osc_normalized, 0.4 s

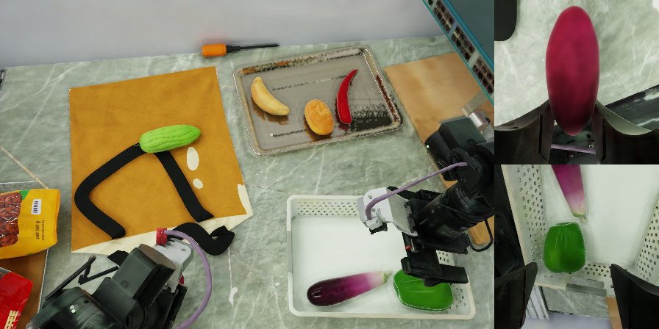R 190 -246 128, -12 33 -94, 98 -9 -16, 86. L 129 189 60, 27 -17 -95, -46 -89 3, 37. Camera 21 38 804, 46 -3 -89, -8 -100 -1

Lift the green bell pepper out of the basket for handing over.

[0.008, 0.002, 0.011, 0.006, -0.008, -0.003, -0.98, 0.000, 0.002, 0.000, -0.005, -0.001, 0.001, 1.00]
